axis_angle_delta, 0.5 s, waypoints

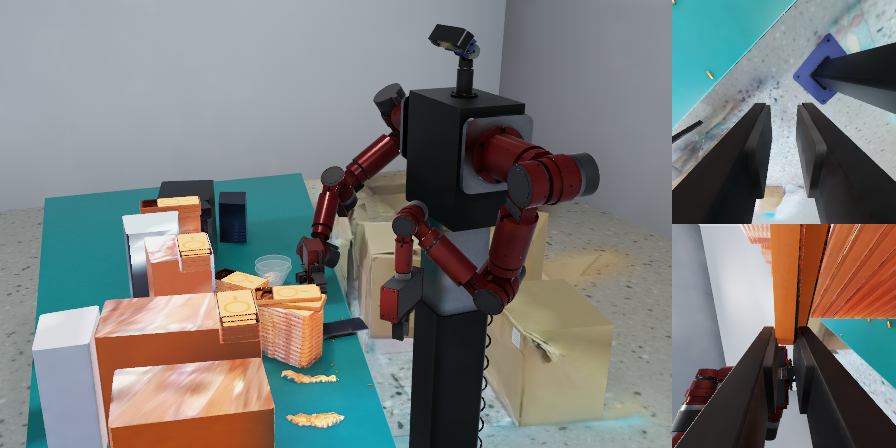R 423 73 172, 14 99 -1, 0 -1 -100, 10. L 277 243 102, 1 0 -100, -76 -65 0, 17. Camera 937 1620 935, -32 -88 -34, -94 34 0

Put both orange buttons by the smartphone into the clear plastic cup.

right position: -0.1 -0.4 0.0; gripper: 2.6
left position: 0.0 0.0 0.0; gripper: 1.6
